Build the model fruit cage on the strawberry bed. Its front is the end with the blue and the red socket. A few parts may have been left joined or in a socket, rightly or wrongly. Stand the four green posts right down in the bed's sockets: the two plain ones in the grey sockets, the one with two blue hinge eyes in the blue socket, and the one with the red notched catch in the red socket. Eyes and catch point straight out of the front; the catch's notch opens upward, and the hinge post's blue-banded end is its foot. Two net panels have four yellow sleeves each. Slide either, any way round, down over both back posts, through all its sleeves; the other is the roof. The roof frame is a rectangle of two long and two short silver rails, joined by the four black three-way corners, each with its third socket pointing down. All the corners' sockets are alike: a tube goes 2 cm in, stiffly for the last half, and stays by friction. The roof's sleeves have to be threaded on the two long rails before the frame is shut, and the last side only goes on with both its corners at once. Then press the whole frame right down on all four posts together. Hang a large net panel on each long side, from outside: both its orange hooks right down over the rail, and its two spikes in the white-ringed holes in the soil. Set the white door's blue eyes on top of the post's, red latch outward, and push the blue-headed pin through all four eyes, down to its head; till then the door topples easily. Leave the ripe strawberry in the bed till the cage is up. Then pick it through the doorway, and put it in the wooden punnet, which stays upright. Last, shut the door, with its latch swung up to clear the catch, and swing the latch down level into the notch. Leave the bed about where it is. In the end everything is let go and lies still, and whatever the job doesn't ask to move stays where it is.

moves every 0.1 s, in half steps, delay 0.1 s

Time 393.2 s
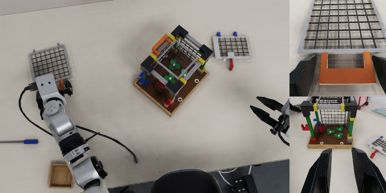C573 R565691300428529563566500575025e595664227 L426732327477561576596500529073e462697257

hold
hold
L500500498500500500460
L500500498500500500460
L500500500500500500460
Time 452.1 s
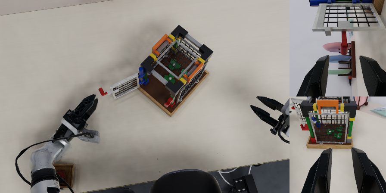C573 R565691300428529564566499575025e590691229 L463712310562498579502600501040e443695236

L509500511500500500495
L518500522500500502495
L520502526500498502494
L516504524498498500494
L512504519498498500494
L511504515498498500494
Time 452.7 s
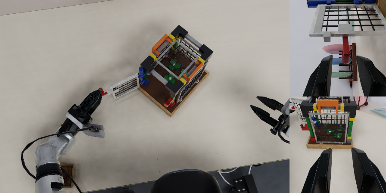C573 R565691300428529564566499575025e590691229 L466712315562499578502600501030e444695239

L505502509500498500494
L504500504500500500494
hold
hold
hold
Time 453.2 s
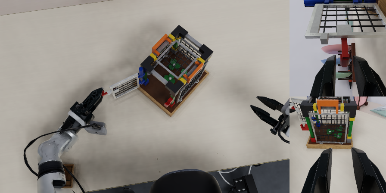C573 R565691300428529564566499575025e590691229 L467712316562499579501600500022e445695240

hold
L500500502500500498495
L500500502500500498495
L500500500500500500495
L502500498500500500495
L502500498500500500495
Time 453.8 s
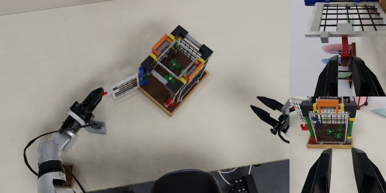C573 R565691300428529564566499575025e590691229 L467712316562499579502600500015e445695241

L498500500500500500495
L498498502500498500495
L498500502500498500495
L498498502500500500495
L498498500500500498495
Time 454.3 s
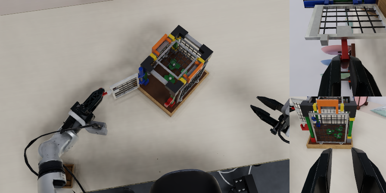C573 R565691300428529564566499575025e590691229 L468712316562499579501600500011e445696240

L498500500500500498508
hold
hold
hold
L505500488502504502500
